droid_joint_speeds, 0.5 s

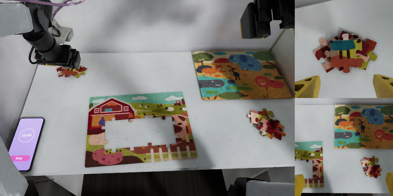R joints -12 77 98 -83 -6 -12, 277 -270 321, 49 0 -87, 2 -100 1, 94. L joints 1 115 84 -40 3 11, 449 233 62, 32 -4 -95, -17 -99 -2, 62. Camera -37 -8 571, 56 -4 -83, -5 -100 2

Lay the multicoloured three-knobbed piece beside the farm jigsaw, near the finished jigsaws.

[0.00, 0.00, 0.00, 0.00, 0.00, 0.00, 0.00, 0.00, 0.10, -0.07, 0.17, 0.00, 0.00, 0.35]
